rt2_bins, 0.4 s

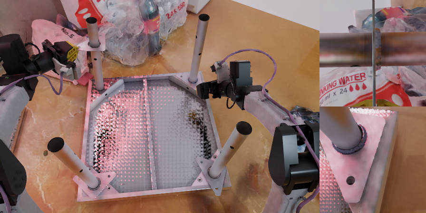R 534 -210 126, 67 34 -67, 36 -93 -11, 94. L 539 272 318, 73 -66 -18, -10 15 -98, 2. Camera -17 -5 831, 54 0 -84, 0 -100 0

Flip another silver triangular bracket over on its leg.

0 128 128 128 128 128 128 0 130 124 155 129 127 128 255
